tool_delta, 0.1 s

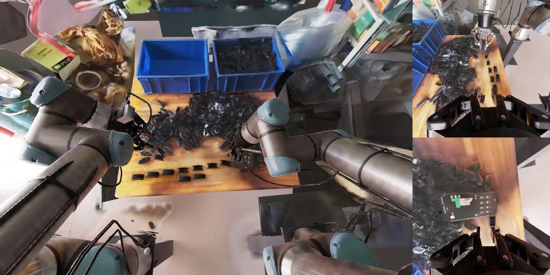R 114 696 297, -24 97 5, -22 0 -97, 30. L -187 595 291, 53 85 2, 3 0 -100, 38. Camera 768, 2 89 46, 100 -2 0

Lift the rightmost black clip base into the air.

R511530526499498496499 L500500500500500500499
